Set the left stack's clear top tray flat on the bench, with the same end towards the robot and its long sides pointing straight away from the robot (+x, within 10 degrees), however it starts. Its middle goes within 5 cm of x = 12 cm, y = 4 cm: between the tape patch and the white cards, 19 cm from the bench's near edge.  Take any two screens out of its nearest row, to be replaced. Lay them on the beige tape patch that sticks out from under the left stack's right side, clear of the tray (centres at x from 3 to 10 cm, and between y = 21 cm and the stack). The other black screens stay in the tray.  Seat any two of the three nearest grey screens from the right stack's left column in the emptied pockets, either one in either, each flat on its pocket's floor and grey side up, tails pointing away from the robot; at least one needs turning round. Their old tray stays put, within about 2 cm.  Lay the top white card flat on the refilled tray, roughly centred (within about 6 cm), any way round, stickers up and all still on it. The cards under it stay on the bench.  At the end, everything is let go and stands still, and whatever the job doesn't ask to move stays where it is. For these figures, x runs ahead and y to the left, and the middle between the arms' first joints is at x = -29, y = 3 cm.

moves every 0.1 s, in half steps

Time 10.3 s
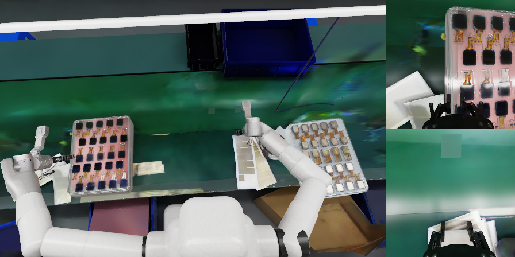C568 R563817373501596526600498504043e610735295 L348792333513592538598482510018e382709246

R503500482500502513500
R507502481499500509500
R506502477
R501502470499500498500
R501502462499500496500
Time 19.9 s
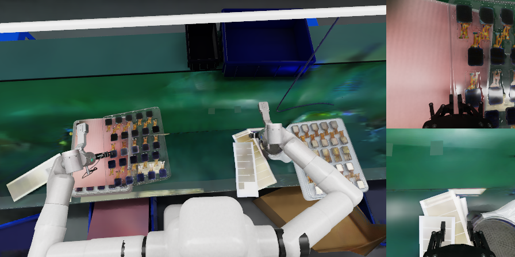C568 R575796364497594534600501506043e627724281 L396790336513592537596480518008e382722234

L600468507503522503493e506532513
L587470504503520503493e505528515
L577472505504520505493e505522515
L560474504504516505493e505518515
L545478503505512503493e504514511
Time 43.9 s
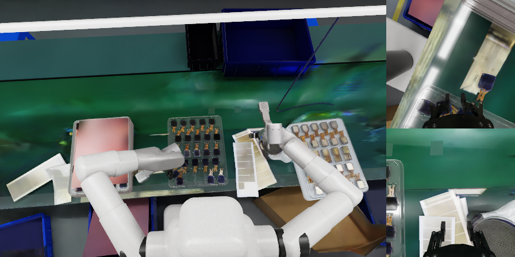C568 R575796364497594534600501506043e627724281 L464810317485598491445499583025e416702297

L525500499495490506519
L541498504496486508513
L549496504494482508500e595456536
L540496507496486508500e584460526
L523496512500492508500
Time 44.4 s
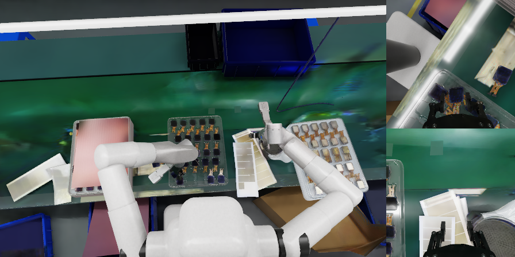C568 R575796364497594534600501506043e627724281 L475810316482597482434501575041e432696304

L509498508499496504500
L502498506
L497500503
hold
hold
L499504503496500501500
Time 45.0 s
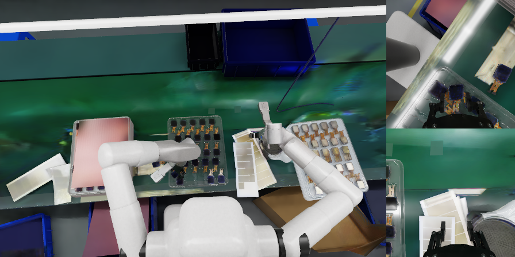C568 R575796364497594534600501506043e627724281 L475810317481596481434501575041e435696305

L499506503490502503500
L501510502486504502500
L503508501492502500500
L504508501492500500500e527498506
L504508501488502502500e550484507
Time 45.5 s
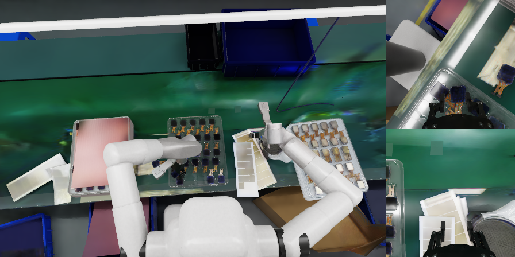C568 R575796364497594534600501506043e627724281 L476812316479594472435509576041e439699306

L496508508489504505500
L494504508495504504500
L494502508
L497504503
L498506501
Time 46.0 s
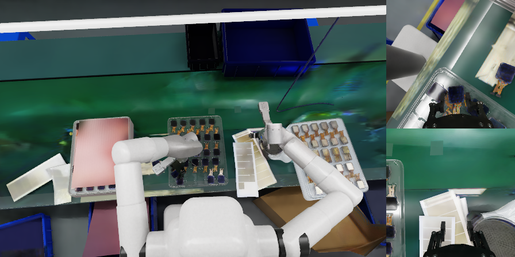C568 R575796364497594534600501506043e627724281 L476813318477592469437510577041e445698307

L500506500
L500508500
L500508500
L500508500
L498508501
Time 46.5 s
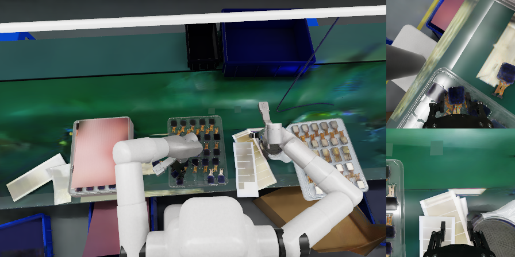C568 R575796364497594534600501506043e627724281 L476814317477592469437510577041e445699307

L498508501
L500508500
L501508502
L500500500
hold
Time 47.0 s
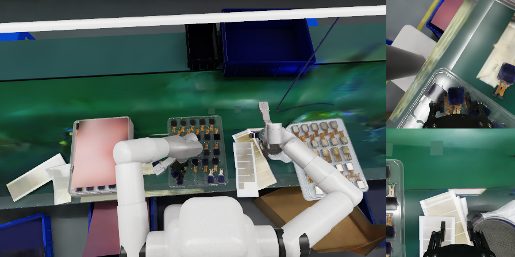C568 R575796364497594534600501506043e627724281 L476815317477592469437510577041e446700307

L500498500
hold
hold
hold
hold
L498500501500500500480
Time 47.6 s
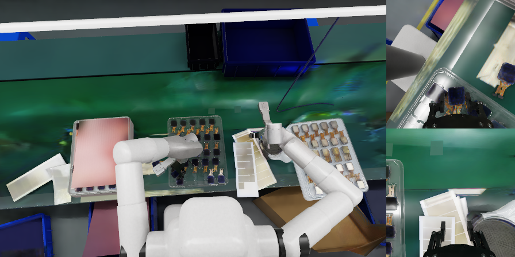C568 R575796364497594534600501506043e627724281 L476815317477592469437510577038e446699307

L500500500500500500480
L500500500500500500487
hold
hold
hold
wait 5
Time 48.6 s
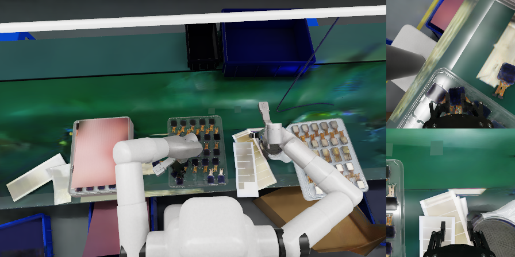C568 R575796364497594534600501506043e627724281 L476815317477592469437510577022e445699307

L500496500500500500520
L500492500500500500520
L498490501502498499513
L497490499504496499500
L493496498508494498500
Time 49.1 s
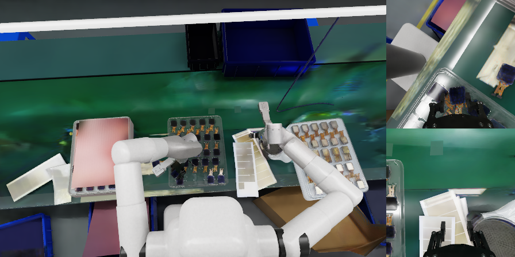C568 R575796364497594534600501506043e627724281 L476813317479593471435509576041e444697307

L491500497511494495500e469488493
L489500497511494495500e458492492
L494500494508492493500
L496498495507496496500
L492498496508496498500
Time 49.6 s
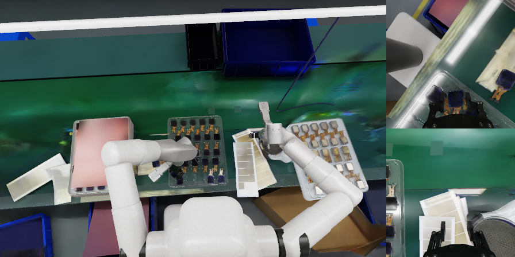C568 R575796364497594534600501506043e627724281 L474813316484596478432505573041e438694305

L492500496509494495500e459504490
L492500496507494496500e455512491
L502502493503496495500
L503502495
hold
